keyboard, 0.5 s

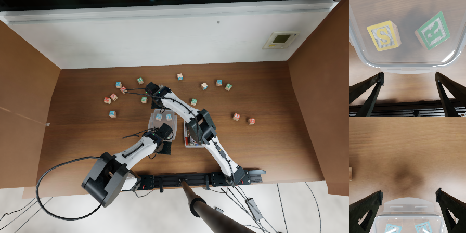R -60 882 415, 2 96 27, 100 0 -9, 95. L -82 885 149, 0 100 3, 100 0 -9, 95. Camera 918, 0 93 36, 100 0 0

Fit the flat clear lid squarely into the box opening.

R> a1 f3 s9 k2 j1 L> d2 w11 i3
